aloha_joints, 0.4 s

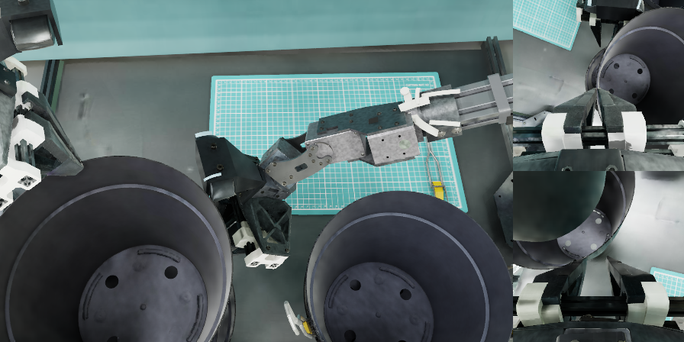R joints 1 16 6 33 31 -33, -71 77 157, -29 62 -73, 95 26 -16, 27. L joints -16 -31 10 6 85 -40, -56 208 359, -2 -43 -90, -91 -36 20, 1. Camera -275 16 767, 45 1 -89, -1 -100 -2
[-0.288, -0.535, 0.182, 0.106, 1.489, -0.705, 0.02, 0.019, 0.276, 0.106, 0.572, 0.537, -0.575, 0.48]

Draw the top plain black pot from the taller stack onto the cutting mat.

[-0.285, -0.538, 0.168, 0.106, 1.491, -0.705, 0.00, 0.019, 0.276, 0.106, 0.572, 0.537, -0.575, 0.50]
